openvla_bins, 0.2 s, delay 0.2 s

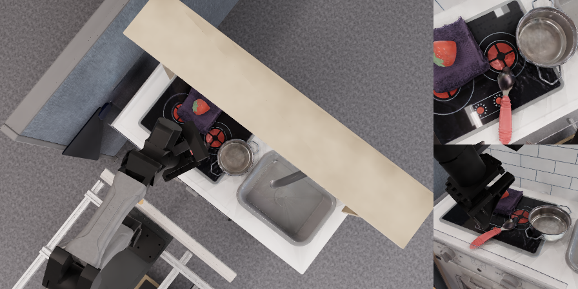R -115 37 1176, 37 -10 92, 43 90 -8, 50. Camera 1251, -1 -8 -100

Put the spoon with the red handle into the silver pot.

130 127 137 129 129 128 173
